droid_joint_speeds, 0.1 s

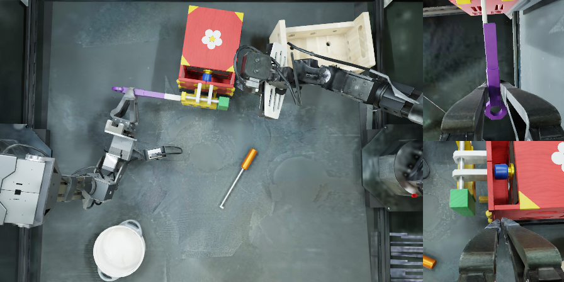R joints -34 0 38 65 20 -81, 180 -74 124, 9 70 -71, 99 -14 -1, 0. L joints -9 32 52 98 89 -84, 162 168 92, 95 -31 0, 0 0 -100, 13. Camera 3 4 952, 7 -2 -100, 0 -100 2

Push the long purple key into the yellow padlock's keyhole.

[0.00, 0.00, 0.00, 0.00, 0.00, 0.00, 1.00, 0.00, 0.00, 0.00, 0.00, 0.00, 0.00, 1.00]
